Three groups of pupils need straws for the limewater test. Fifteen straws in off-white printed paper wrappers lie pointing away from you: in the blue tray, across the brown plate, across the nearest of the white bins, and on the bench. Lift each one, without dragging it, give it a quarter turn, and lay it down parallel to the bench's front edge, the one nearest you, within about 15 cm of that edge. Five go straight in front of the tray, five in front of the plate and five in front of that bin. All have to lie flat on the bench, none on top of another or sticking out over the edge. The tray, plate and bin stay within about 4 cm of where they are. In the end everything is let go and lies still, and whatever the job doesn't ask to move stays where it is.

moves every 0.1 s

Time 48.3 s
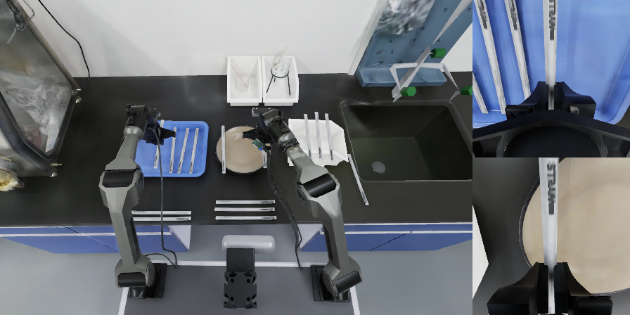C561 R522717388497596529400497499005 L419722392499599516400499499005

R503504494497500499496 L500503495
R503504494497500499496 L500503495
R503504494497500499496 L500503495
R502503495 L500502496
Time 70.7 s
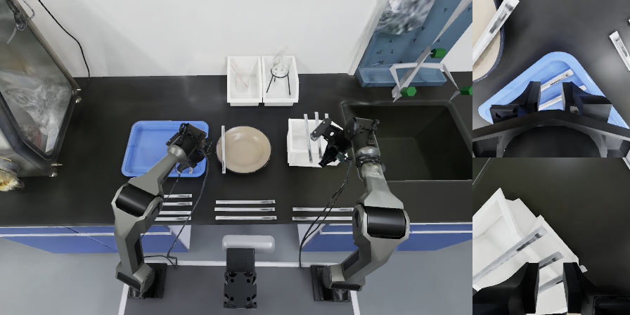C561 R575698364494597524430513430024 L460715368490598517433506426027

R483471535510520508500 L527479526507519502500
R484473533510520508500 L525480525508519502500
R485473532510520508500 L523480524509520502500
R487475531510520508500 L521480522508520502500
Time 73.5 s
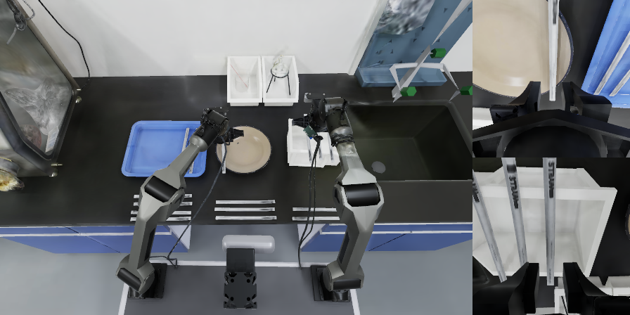C561 R564696388500594535400499503024 L483710387503594534400504496027

L499502500
L499502500
L499502500
L499502499
L499503499
L499503499
L499503499
L499503499
L499502499
L499502499
L500502499
hold
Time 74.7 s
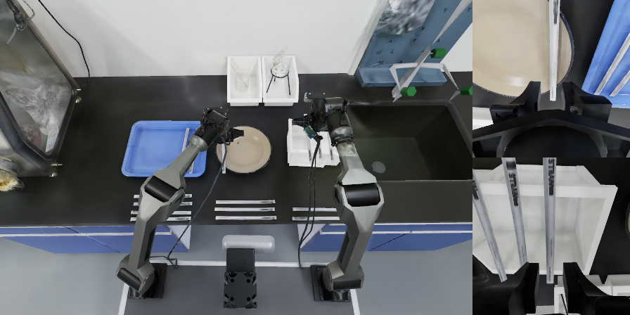C561 R564696388500593536400499503024 L483710387503594534400505495027

hold
hold
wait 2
R500511500497500500500 L499511500498500501500
R499521500495500500500 L499522500497500502500
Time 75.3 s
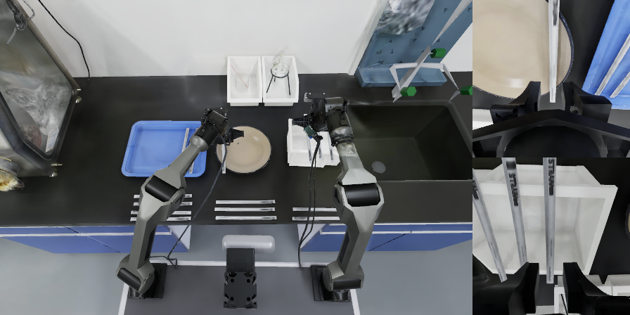C561 R564696388500593536400499503024 L483711387502594533400504495027

R500529500493500500500 L500529500495500502500
R500535500492500499500 L501531501495500502500
R500535500492500499500 L502527503497500502500
R499533499493500500500 L502523503498501501500
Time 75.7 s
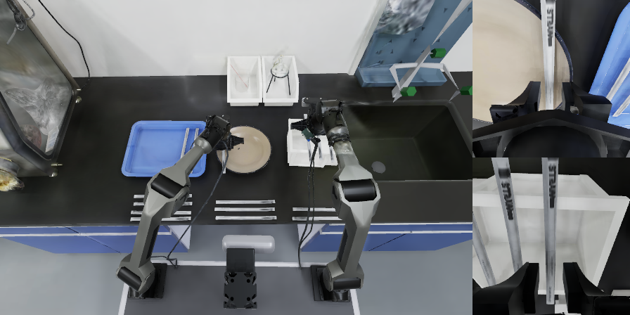C561 R564704389501595530400500503024 L482722386498597526400500495027

R500528499494501500500 L502517504
R500525499495501500500 L502514504
R500520499496500500476 L502516503500500500473
R500517498497500500476 L501518501499500501473
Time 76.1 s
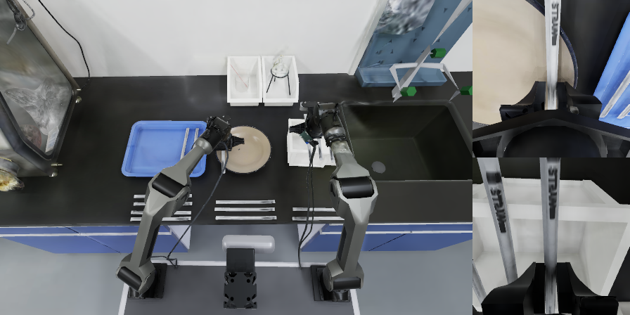C561 R564710389501596527400500503008 L483724387499596527400501496010

R500513498498500500490 L500516499498500501487
R500512497498501500495 L499514499498500501494
R500500497498501500495 L498500498499500501494
R500488497 L498486498500500500495
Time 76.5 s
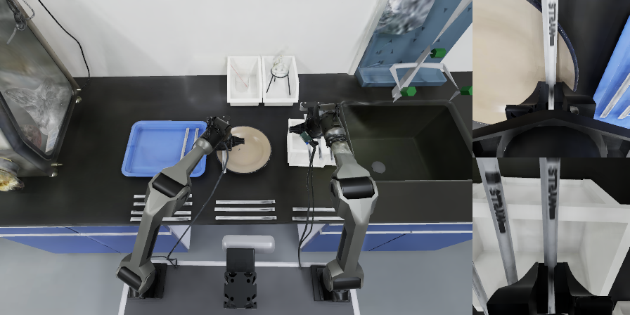C561 R564710389501596528400500503005 L483725387500596528400501496005

R500479497501500500496 L498478498501500499495
R500473496503500500496 L499469498503500499495
R500481495 L500472500504500499495
R501489496 L501478501503500499495
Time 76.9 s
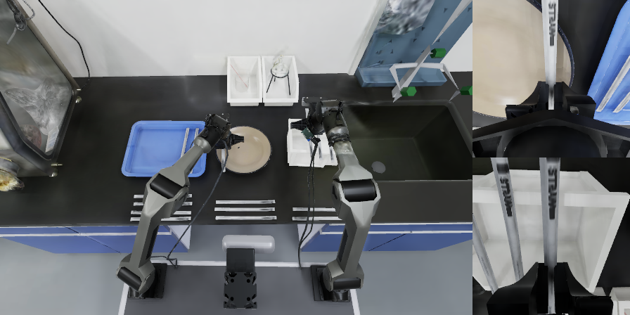C561 R564703389501595532400500503005 L483720387500596528400501495005

R501496496 L500487501
R501499496 L500490501
R501499497 L500492502
R501499497 L500492502
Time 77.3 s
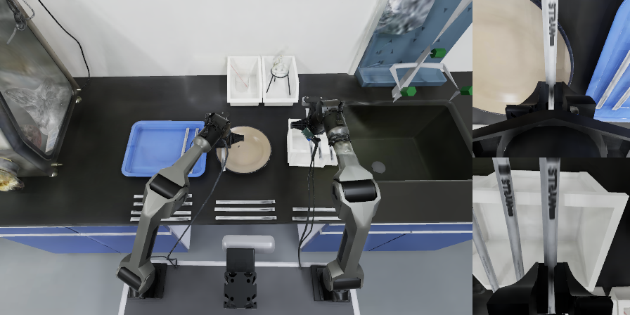C561 R564703389501595532400500503005 L483718387500596528400501495005

R500499497 L500493501
L500495501
L500496501
L499497501
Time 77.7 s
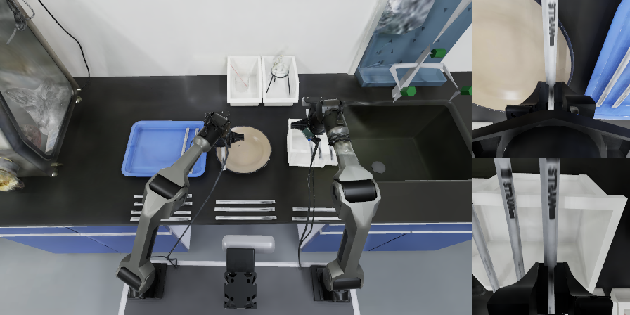C561 R564703388501595531400500503005 L483717387500596529400502495005

hold
hold
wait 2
R503497491500507501496 L504501491500507500495
R505495482500514501496 L509502483500515501495
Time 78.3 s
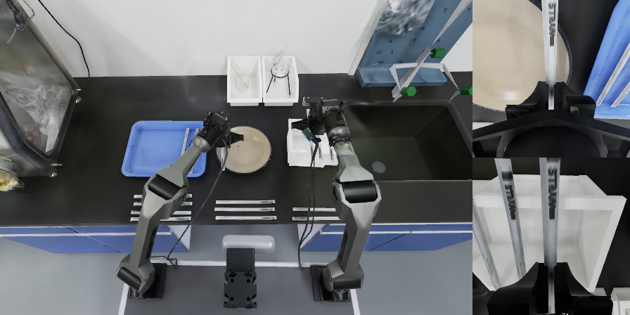C561 R564702387502595531400500506005 L482716385500596529400501498005

R507497470499519501496 L513503479501519500495
R509501463499519501496 L518504478501521499495
R507504471500515501496 L517504483500516499495
R508507471500514501496 L517505483500515499495
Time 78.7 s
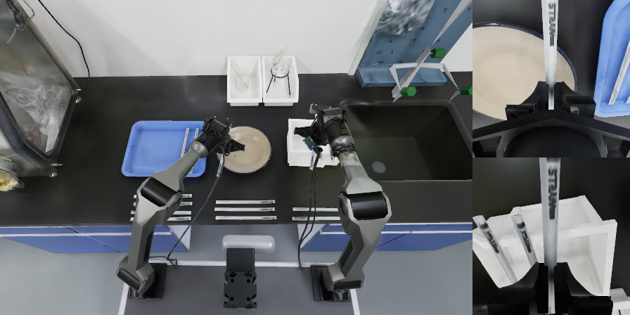C561 R566700376507596528403500523005 L484716379504596528402499517005

R509509468500516501496 L517506481500516499495
R508510472500513501496 L515506484500514499495
R509511471500514500496 L516506483500515498495
R510513468499515500496 L517507481500516498495
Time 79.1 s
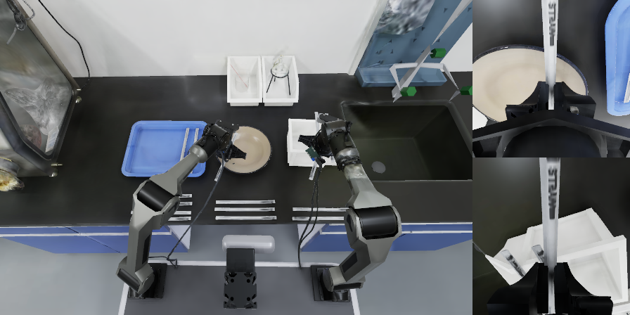C561 R568700366510596528408498538005 L487716374508596527406499533005

R509514472499513500496 L516507484500514498495
R509516470498514500496 L517507482500514499495
R510518467498515500496 L517508480499516499495
R509518472498513500496 L516508483499514498495
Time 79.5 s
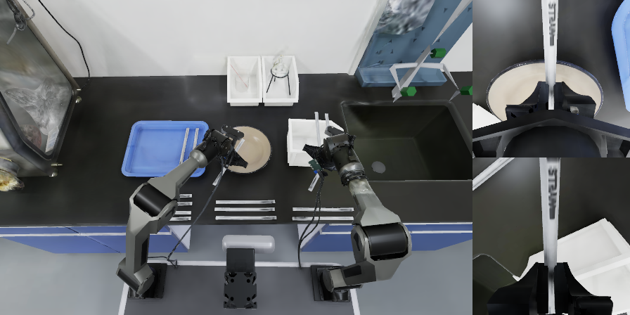C561 R570701354513596526415497553005 L490717368512596525412498548005

R509520471497514499496 L517509482499515498495
R510523468497516499496 L518509479499516498495
R509521474497513499496 L516509483499513498495
R509525474497514499496 L517509481499514498495
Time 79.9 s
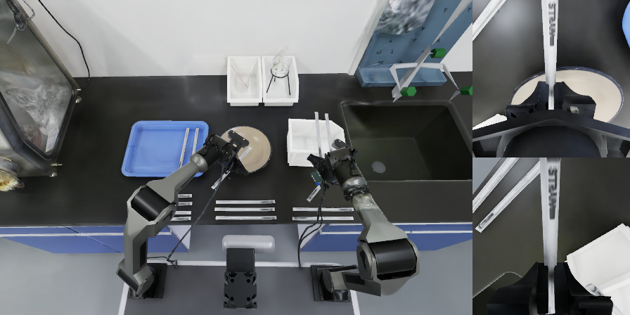C561 R573703344517596524425497566005 L493718363516596522423498563005

R509529473496516499496 L518511478499517498495
R509536474495519499496 L519512474499520499495
R509540477495521499496 L521513473499521499495
R507542485495521499496 L521515473499521499495
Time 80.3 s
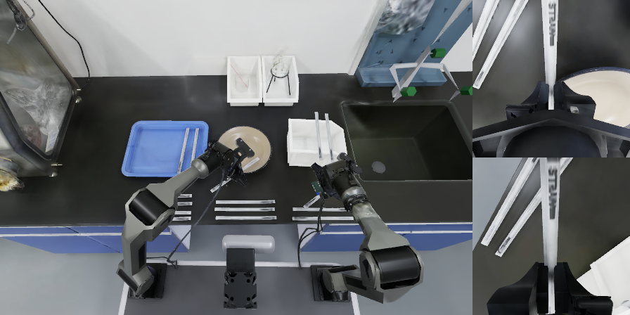C561 R574711336520596519443496582005 L497719355519596518440497580005

R505543490495521499496 L520516473498521498495
R504543494495520499496 L519519474498521498495
R505544494493520499496 L518520475498520499495
R505542494493520499496 L517522478498520499495
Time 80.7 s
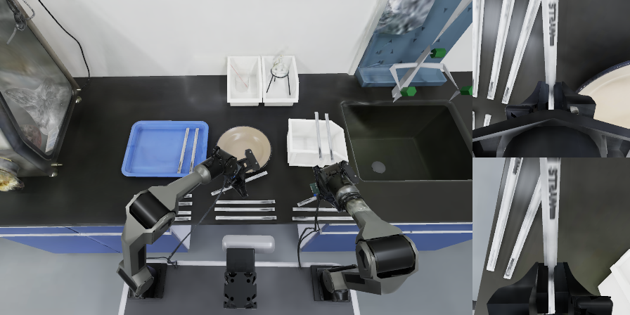C561 R574719336522596515464494593005 L501723347523597512462497593005

R505541493492520499496 L515524480498520499495
R505539491492520498496 L513526484497520499495
R506537490492519498496 L511529487496519500495
R506530489492514498496 L509525490496513500495
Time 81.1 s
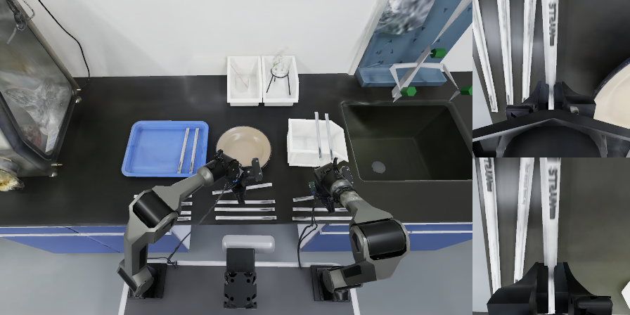C561 R574727337523597509485494599005 L503727344524597507485497599005

R506527489492512498496 L507524492496511499495
R506525488492511497496 L507521493496510499495
R505525488492511498496 L506521493496509499495
R505522489492508498496 L505519494496506499495
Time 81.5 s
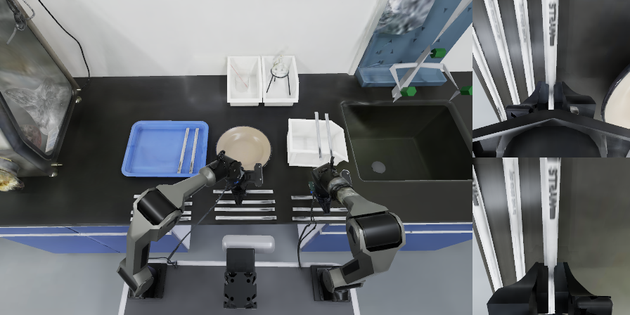C561 R574730337523597506497494600005 L503730342524597503500497600005

R506521489492504497496 L505518496496502499495
R505522489492502497496 L505519496496499498495
R505522489493501497496 L505520496496497498495
R506521489493500497496 L504518496496497498495
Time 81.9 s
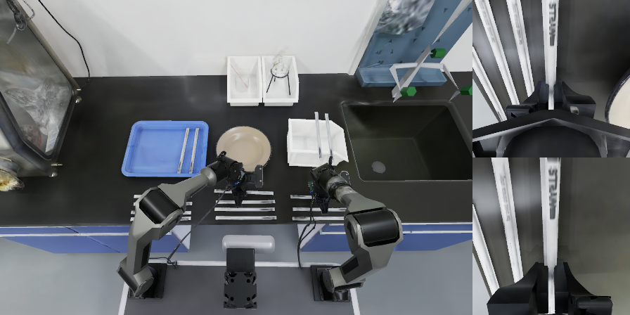C561 R574732338523597506500493600005 L504732342525597503503496600005

R506519487492500497496 L503516495495497499495
R507517485491500497496 L503514494495497499495
R507516485491500497496 L503513494495497499495
R507516485491500497496 L503513494495497499495
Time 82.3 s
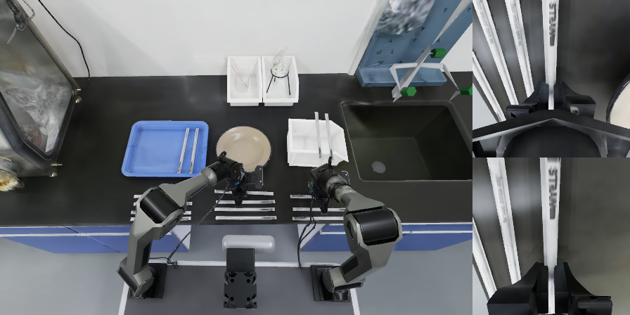C561 R574733338523597506499494600005 L504733342525597503502497600005

R507516485491500497496 L503513494495497499495
R506513487493500497496 L502511495496497499495
R505507490495500498496 L501506497
R503503494497501498496 L500503499
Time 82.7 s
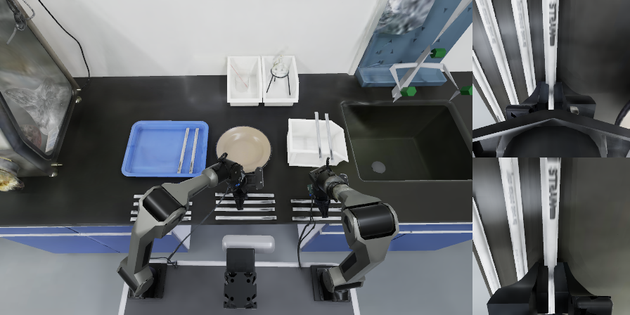C561 R575737335525597501499499600005 L505736341526597500500500600005

R502501496
R502500497
R501500498
hold
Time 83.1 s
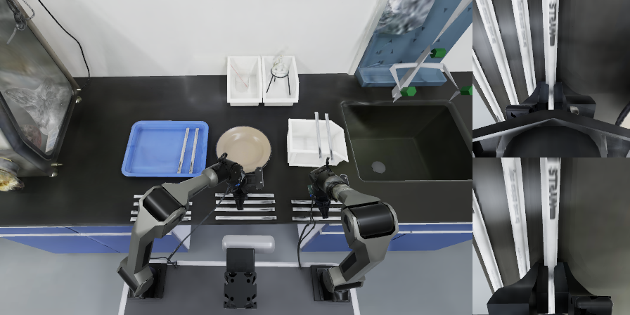C561 R575737334525597500500500600005 L505736341526597500500500600005

hold
hold
hold
R500499500500500500514 L500499500500500501514
R500498500500499500510 L500498500500500501509
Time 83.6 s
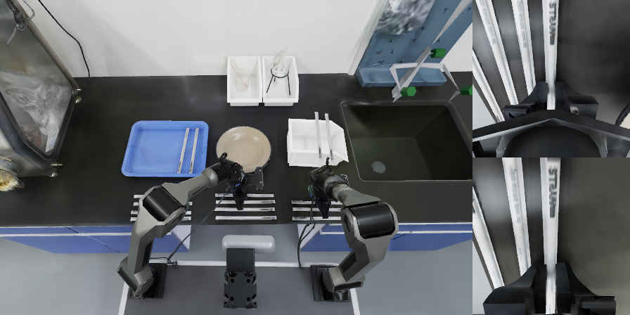C561 R575737334526597499500501600008 L505736341526597500499500600008

R499489500500497500505 L500489500500498500505
R499480501501494500500 L499480500500495501500
R499466502502489500500 L490469507500490501500
R498455505503485500500 L481460514500486501500
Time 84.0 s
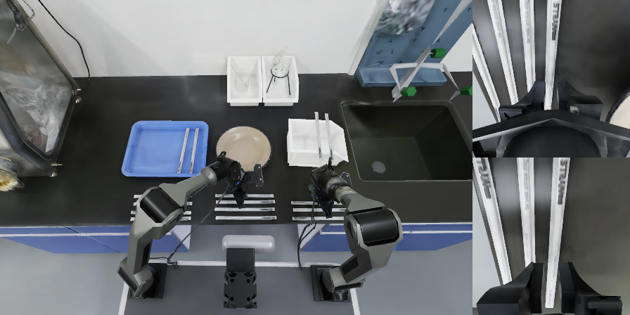C561 R576731333527596501493501600014 L503732342525597501491501600015

R497454511502483500511 L472464520499485501513
R496457517502483500511 L467471524499485501513
R495468516502486501505 L474481519500489501507
R495470521503486501500 L473485519500489501500
